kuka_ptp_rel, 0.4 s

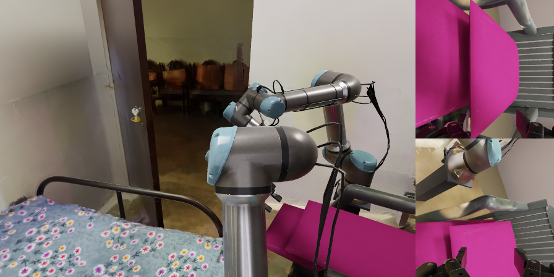R joints -38 -112 -72 -134 121 -48, 269 -120 305, -81 -19 -56, -59 17 79, 66. L joints 37 -61 87 -67 -137 -121, 248 49 180, -89 -4 -45, -45 2 89, 66. Camera 40 801 770, 52 -76 -40, -83 -56 0

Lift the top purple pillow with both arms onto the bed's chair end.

R: PTP_REL {A1 -4.61, A2 1.19, A3 -14.72, A4 13.33, A5 8.22, A6 -7.15}
R: GRIP(65.6)
L: PTP_REL {A1 0.06, A2 -0.25, A3 0.21, A4 -0.47, A5 0.04, A6 -0.18}
